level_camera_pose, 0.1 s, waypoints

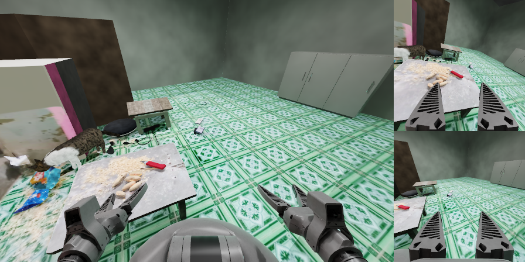R 297 450 306, 0 37 93, 100 0 0, 119. L -253 467 302, -2 39 92, 95 -28 14, 119. Base. Camera 689, 0 54 84, 100 0 0
R574613327500537593600500500119 L437617326498539592595472514119 B500500500

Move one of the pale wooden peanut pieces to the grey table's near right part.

B505501498
